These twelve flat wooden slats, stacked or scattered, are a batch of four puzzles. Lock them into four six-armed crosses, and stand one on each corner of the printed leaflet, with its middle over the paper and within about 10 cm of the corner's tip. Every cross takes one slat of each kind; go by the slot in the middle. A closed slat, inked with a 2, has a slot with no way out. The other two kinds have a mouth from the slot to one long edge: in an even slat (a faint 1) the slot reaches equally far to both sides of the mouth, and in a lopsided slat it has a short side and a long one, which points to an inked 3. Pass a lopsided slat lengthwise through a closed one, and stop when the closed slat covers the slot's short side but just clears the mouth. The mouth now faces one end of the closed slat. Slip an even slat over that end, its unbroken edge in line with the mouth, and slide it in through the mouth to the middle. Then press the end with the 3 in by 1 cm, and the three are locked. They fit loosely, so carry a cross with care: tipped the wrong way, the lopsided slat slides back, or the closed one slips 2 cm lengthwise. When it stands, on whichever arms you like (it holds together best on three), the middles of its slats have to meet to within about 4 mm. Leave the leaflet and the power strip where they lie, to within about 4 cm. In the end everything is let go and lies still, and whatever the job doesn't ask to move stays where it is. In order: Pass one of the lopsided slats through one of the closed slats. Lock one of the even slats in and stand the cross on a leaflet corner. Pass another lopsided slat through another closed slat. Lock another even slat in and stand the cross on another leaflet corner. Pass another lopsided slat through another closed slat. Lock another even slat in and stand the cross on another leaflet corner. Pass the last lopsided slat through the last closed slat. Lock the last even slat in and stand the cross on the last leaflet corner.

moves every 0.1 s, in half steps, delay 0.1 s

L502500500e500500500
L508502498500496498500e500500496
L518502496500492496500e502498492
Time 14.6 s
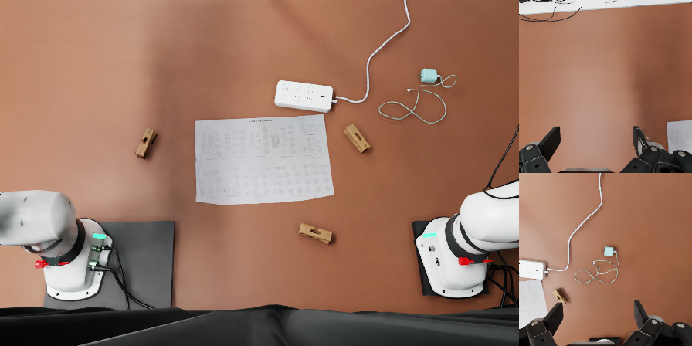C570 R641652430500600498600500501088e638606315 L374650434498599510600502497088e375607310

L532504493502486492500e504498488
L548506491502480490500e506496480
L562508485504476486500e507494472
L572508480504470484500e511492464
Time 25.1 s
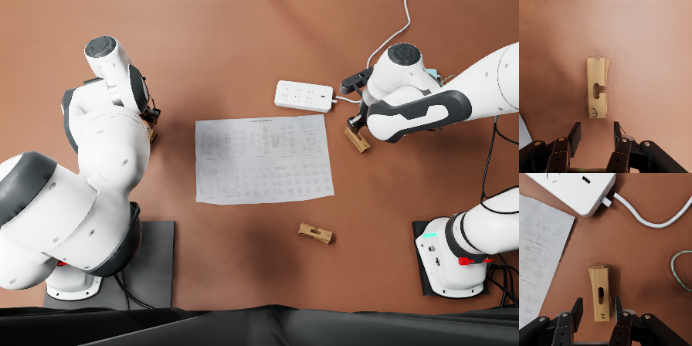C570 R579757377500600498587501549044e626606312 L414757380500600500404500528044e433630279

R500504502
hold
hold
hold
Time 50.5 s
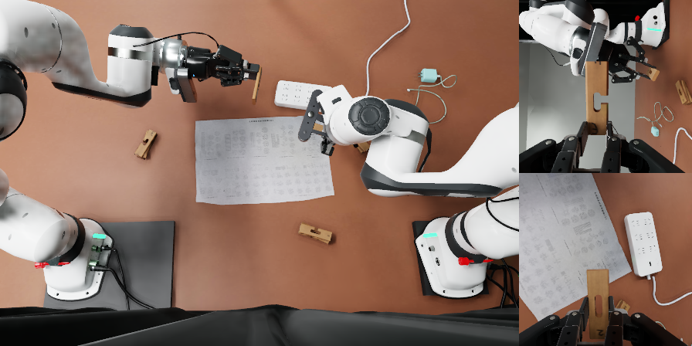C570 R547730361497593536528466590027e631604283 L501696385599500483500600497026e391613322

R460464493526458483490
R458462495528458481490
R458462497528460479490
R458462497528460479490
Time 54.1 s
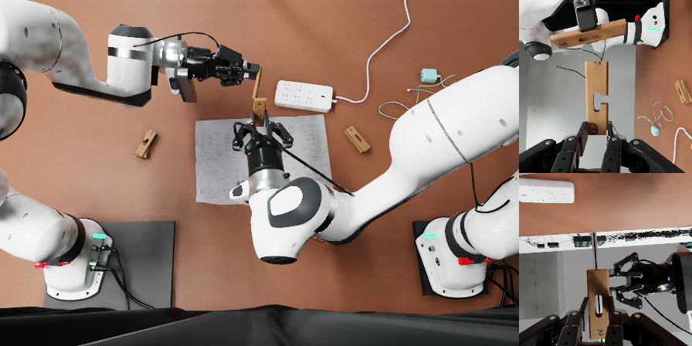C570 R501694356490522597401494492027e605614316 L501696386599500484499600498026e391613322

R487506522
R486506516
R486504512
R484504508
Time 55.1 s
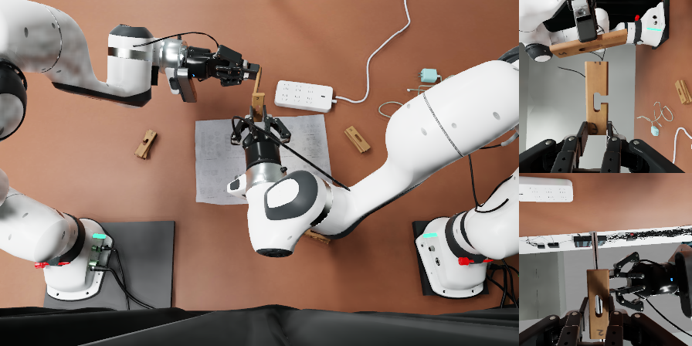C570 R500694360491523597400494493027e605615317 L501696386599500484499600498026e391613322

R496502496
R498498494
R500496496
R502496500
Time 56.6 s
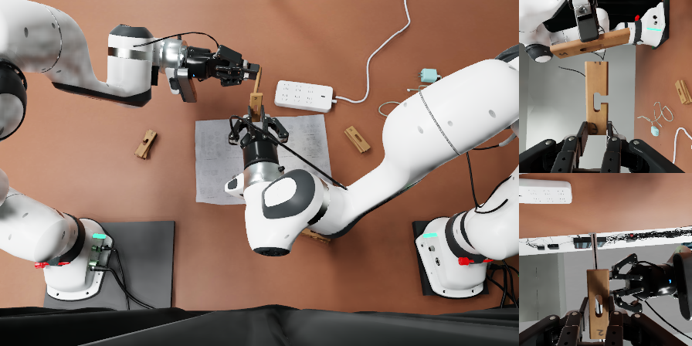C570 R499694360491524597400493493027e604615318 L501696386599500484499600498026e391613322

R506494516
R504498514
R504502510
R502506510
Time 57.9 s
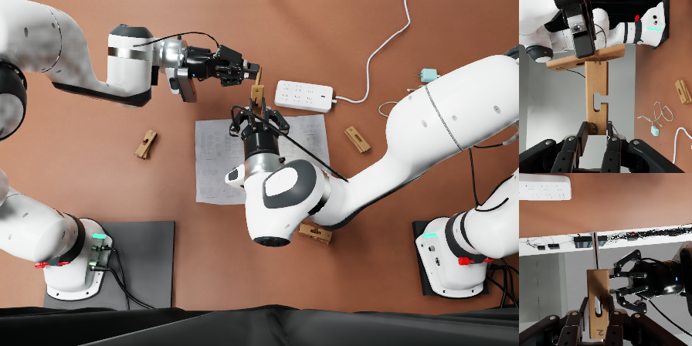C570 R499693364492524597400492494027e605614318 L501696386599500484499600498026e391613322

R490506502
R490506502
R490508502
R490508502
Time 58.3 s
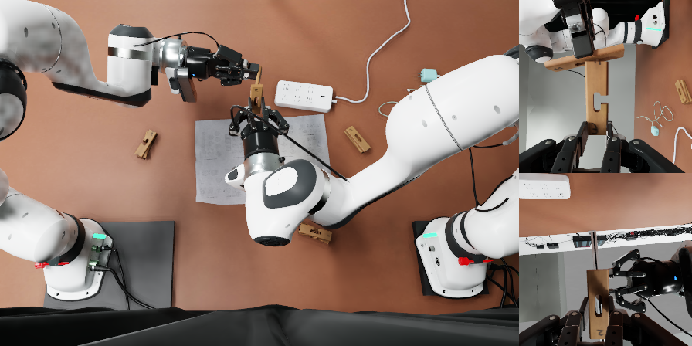C570 R499693364491523597401493493027e605615318 L501696386599500484499600498026e391613322

R490508502
R492510502
R492510502
R492510502
R494508502
R496506500
R498504500
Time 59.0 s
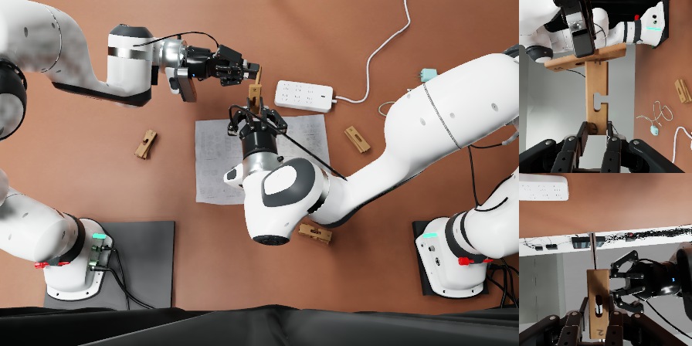C570 R498694365491524597401492493027e605615319 L501696386599500484499600498026e391613322

hold
hold
hold
R508500498500510496490
R516500500500520494490
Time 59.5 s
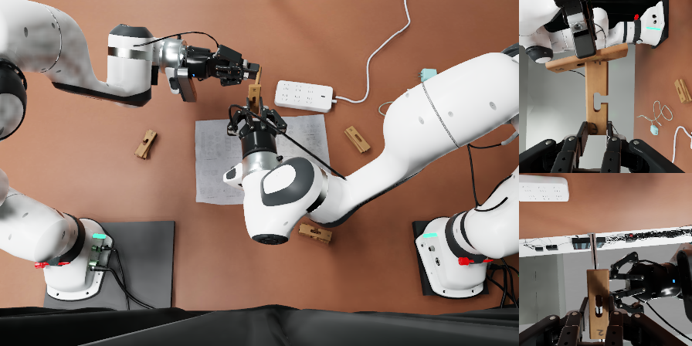C570 R498694365491524597401493493027e604616320 L501696386599501484499600498026e391613322

R516502498500526494490
R514502498498530494490
R514504498496530492490
R512506498494530492490
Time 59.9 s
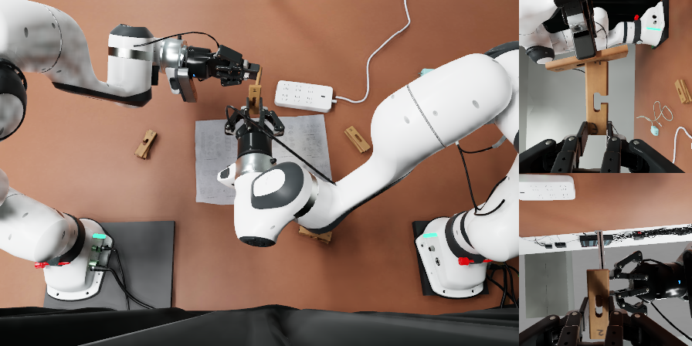C570 R498694365500523597400495501027e600619321 L501696386599501484499600498026e391613322

R510508498494526494490
R508510496494524494490
R506512496496520496490
R504514494496516496490
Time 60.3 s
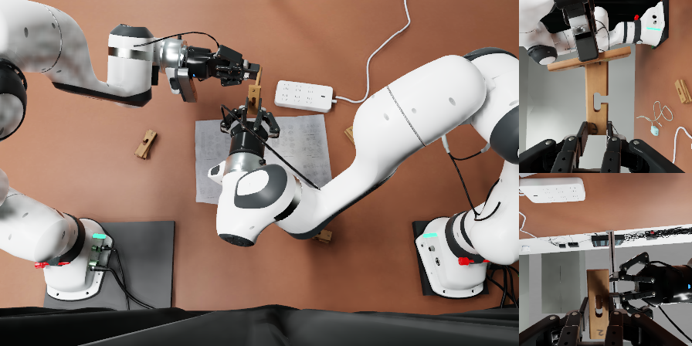C570 R498695365510523597401497511027e594623323 L501696386599501484499600498026e391613322

R504514494496512498490
R506512494496510498490
R508506496496508498490
R508504496498506498490
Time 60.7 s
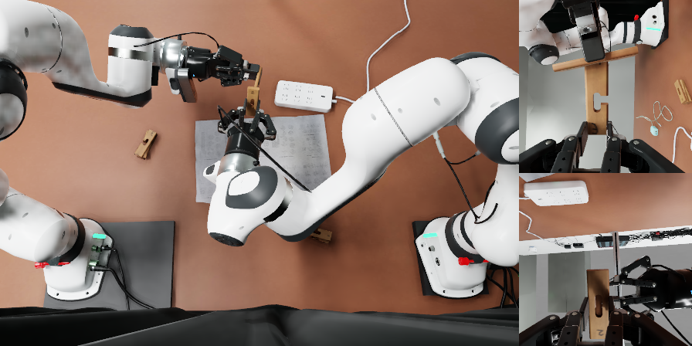C570 R497697365514524596401498514027e590626324 L501697386599501484499600498026e391613322

R508502498500506498490
R508500500504506498490
R510502502506504498490
R510506502506504498490
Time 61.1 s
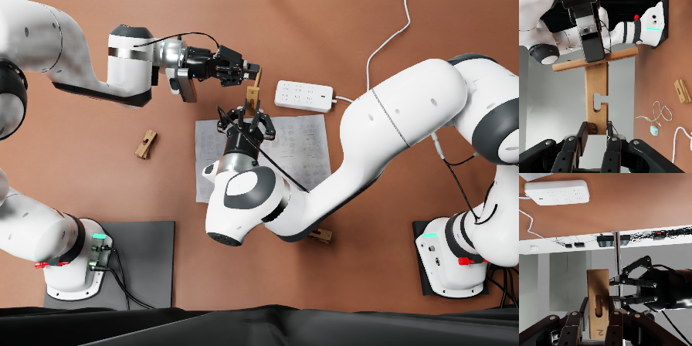C570 R497697365515523596401498515027e590627324 L501697386599501484499600498026e391613322

R508506502504504498490
R508506500
R508506500
R508506498
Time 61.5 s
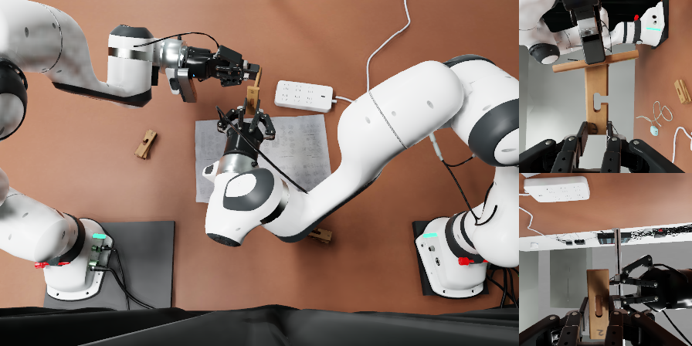C570 R497697366515521597401499516027e589627324 L501697386599500484499600498026e391613322

R508506498
R508506498
R508506498
R506506500
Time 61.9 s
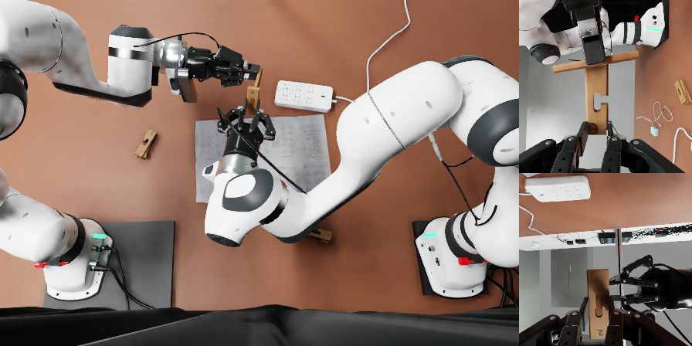C570 R497697365516520597401499516027e589628324 L501697385599500483499600498026e391613322

R506506500
R506506500
R506506500
R504504500
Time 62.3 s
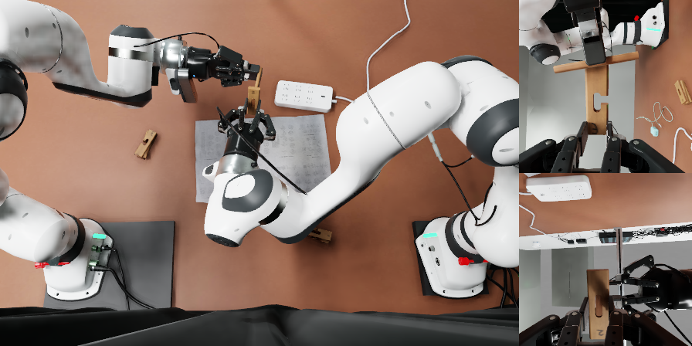C570 R498697365516520597401499517027e588628324 L501697385599500483499600498026e391613322

R504504500
R502504500
R502504500
R502504500
R502504500
R502504498
R502504498
R502504498
R502504498
R504496502506498500490
R504490504512498500490
R506488508516498498490
R506486512518500498490
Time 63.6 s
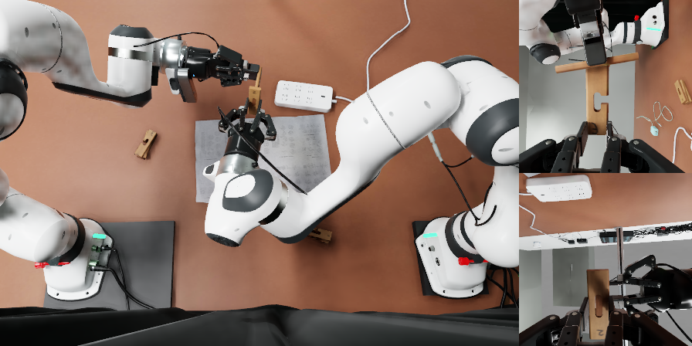C570 R498697366517519597402498517027e588628324 L501697386599500484499600498026e391613322

R504486516520500496490
R502486520520502496490
R503488524520500496490
R501490526520500496490
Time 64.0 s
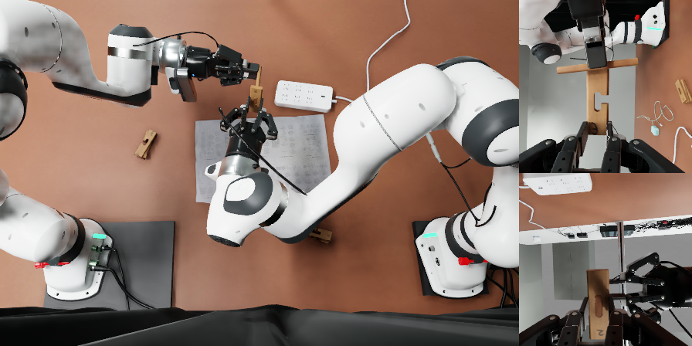C570 R499697367517514597402498518027e587629324 L500696386599500484500600498026e391613322

R501490524516500498490 L502502496
R501490526514500498490 L502502494
R503492530514500496490 L504502492
R503492530514500496490 L504502492
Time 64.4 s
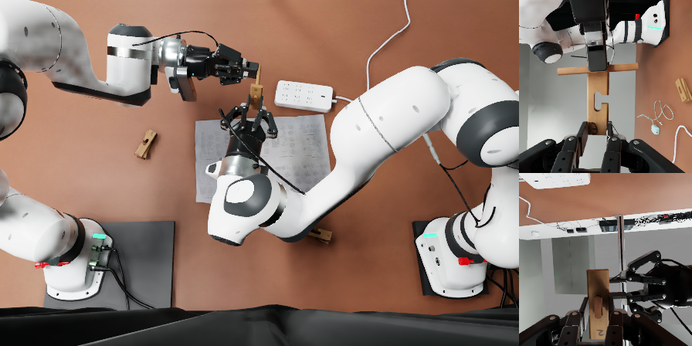C570 R499697368518510598402498518027e586630324 L500696387599500484500600498026e391613322

R503494530512498496490 L504502492
R503496532512500496490 L504504492
R503496530510500496490 L504504492
R503496530508500496490 L504504490
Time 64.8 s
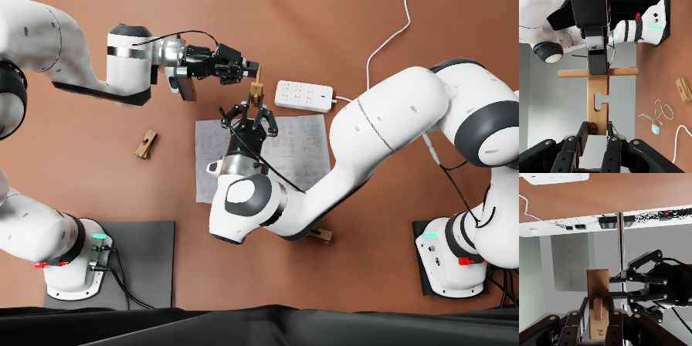C570 R499696370517507598402498517027e586630324 L500696387599500484500600498026e391613322

R503496526508500496490 L504504490
R501496526506500496490 L504504490
R501496524506500496521 L504504490
R501496524506500496521 L504504492
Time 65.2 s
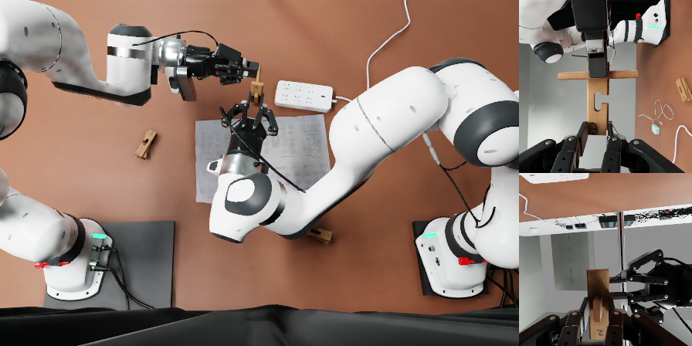C570 R499697370517507598402498518027e586631325 L500696387599500484500600498026e391613322

R501496524506500496521 L502504492
R496488518506498498513 L498512502
R488474506508496502500 L490516510500496506490
R484468496506494502500 L488518512500496506490
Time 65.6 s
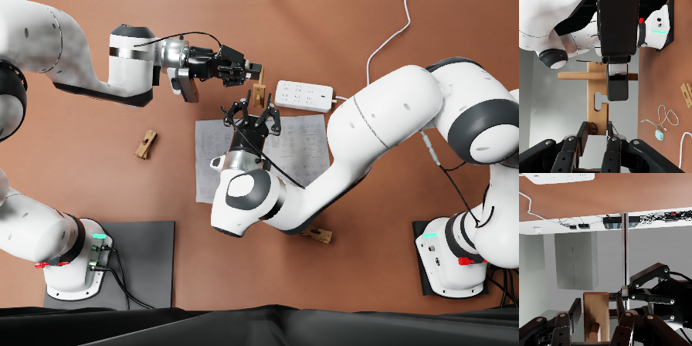C570 R501700374520506598402500520048e585632326 L502694384598498482502600497026e391613322

R488470494504496502500 L490516512500496506490
R492476494 L492514512
R494482494 L496508508
R496490496 L498504504
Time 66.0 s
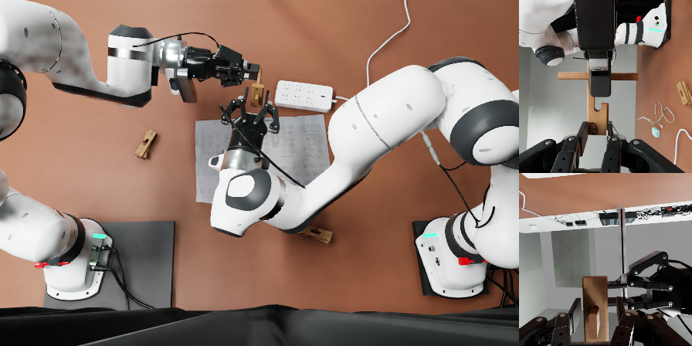C570 R500697373518504598402498518048e586631325 L501696385599500483500600497026e391613322

hold
hold
R502504502
R502504502
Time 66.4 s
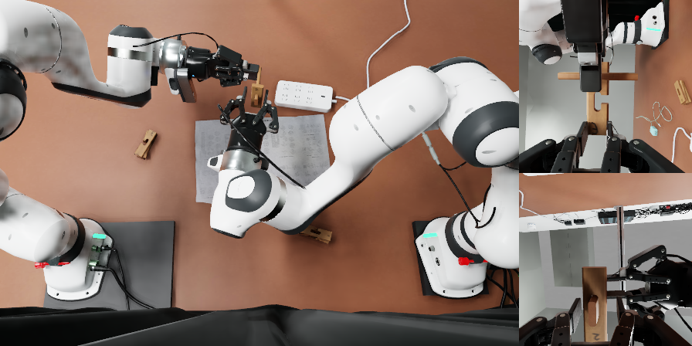C570 R499695373517504598402498517048e586630325 L500697386599501484499600497026e391612322

R502504502
R502504502
R502504502
R502504502
R502504502
R502504502
R502504500
R502504500
R502504500
R502504500
R502504500
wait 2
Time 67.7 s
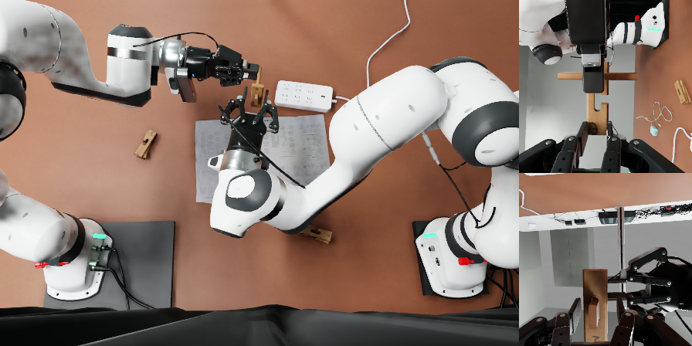C570 R500696373517504598402499517048e586631325 L500696386599501484499600497026e391612322

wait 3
R498500484
R495500470
R491498448
R490496428
R498504412494502494500
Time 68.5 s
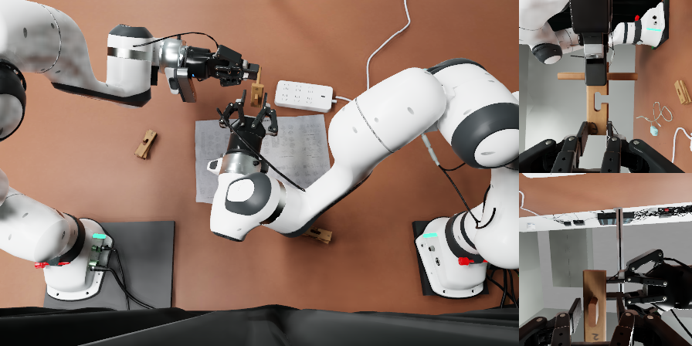C570 R498696370516504599401499516048e585631324 L500696386599501484499600497026e391612322

R506512402486504488500
R508510426486506490500
R516516434480506482500
R525524437471506477500
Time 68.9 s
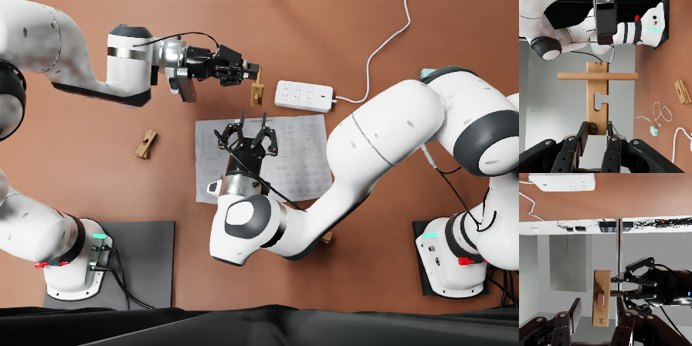C570 R499699358515510598401504515048e584631321 L500696386599501484499600497026e391612322

R531532437463504471500
R531534439459502469500
R529536445457498469500
R531536451455494469500e530476505
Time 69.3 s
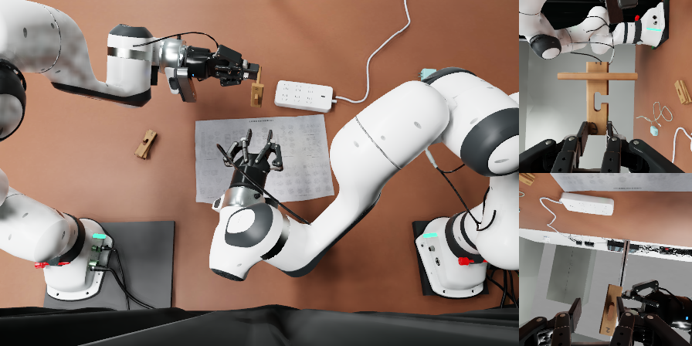C570 R502703349519522596403518515048e584630320 L500696386599501484499600497026e391612322

R531536455455492469500e536472507
R535530459457488471500
R535524461459486471500
R537522461459484473500
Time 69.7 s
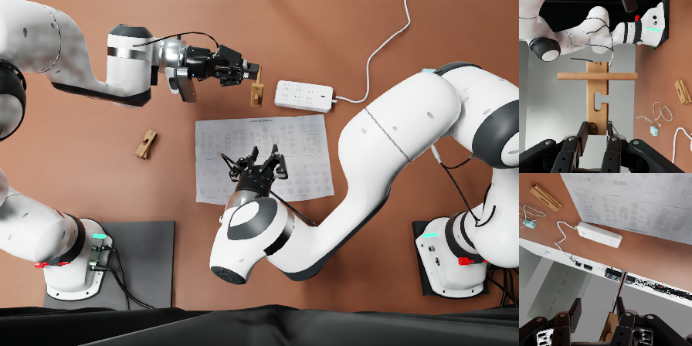C570 R506712341522544587407537505048e588628322 L500696386599501484499600497026e391612322

R537522461459482473500
R535522463459480473500
R535522465459480475500
R535522465459478477500
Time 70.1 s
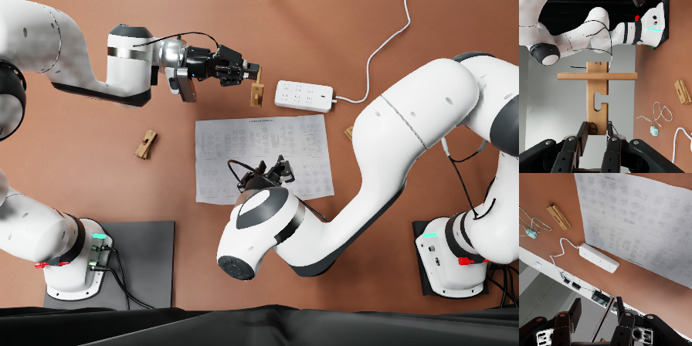C570 R511717334522560577413548488048e593625326 L501696386599501484499600497026e391612322

R535522465459476477500
R535524465459476479500
R535526463460474481500
R535528461458474481500e549490533
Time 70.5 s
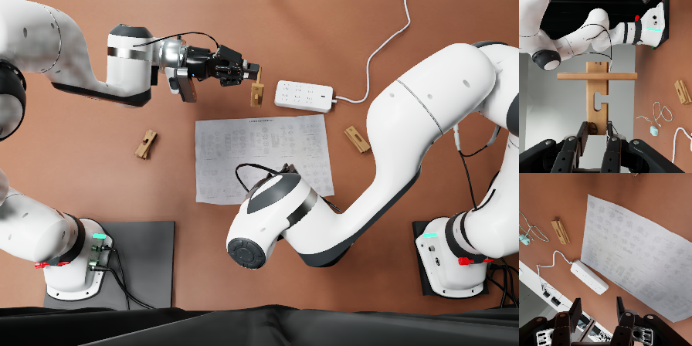C570 R515722329522573565421552468048e599624331 L501696386599501484499600497026e391612322

R533532459456472483500e549498541
R533532459456470483500
R533534459456470485500
R533536457454470487500
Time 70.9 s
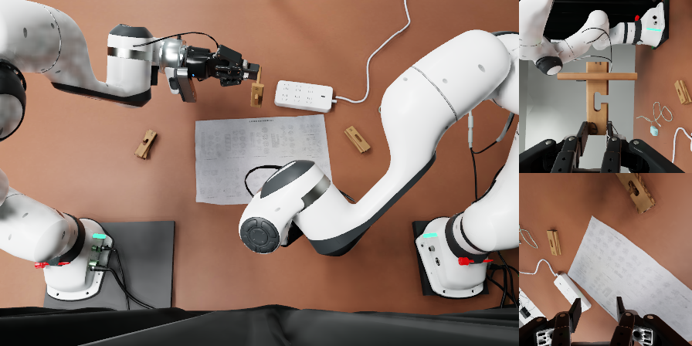C570 R520727324521583552431550447048e605623336 L501696386599501484499600497026e391612322

R531538453452468489500
R531538451452468491500
R531540449452468493500
R533540447452466495500
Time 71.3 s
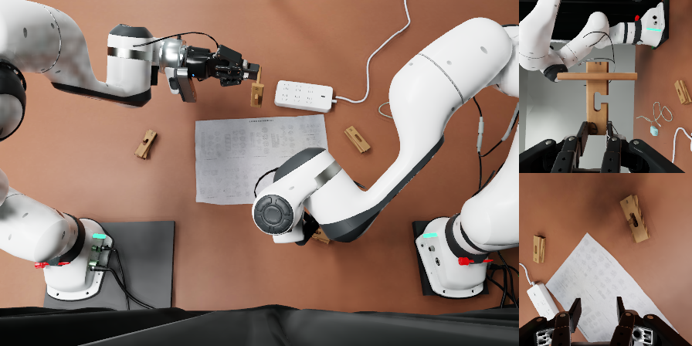C570 R524733318519591536443540428048e611627345 L501696386599501484499600497026e391612322

R533544445452466497500
R533544443452466499500
R535552443452464501500
R533556441452464503500
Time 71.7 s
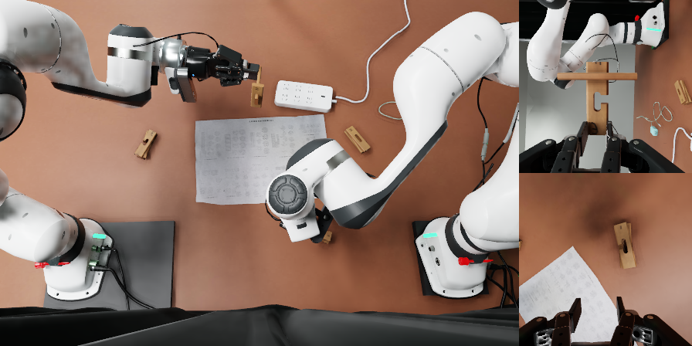C570 R529741311518597518457524413048e617635354 L501696386599501484499600497026e391612322

R521540457464472505500
R513546470474478507500
R505548476482482506500
R504550480486484506500
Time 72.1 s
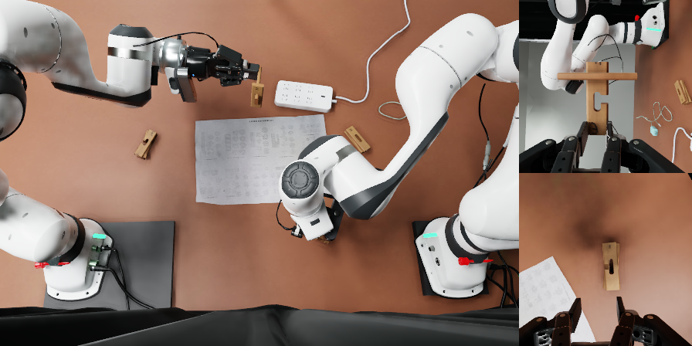C570 R534748305516599502467508406048e621643361 L501696386599501484499600497026e391612322

R504546484488486506500
R500530490492490506500
R494526496496492506500
R492522500498494504500
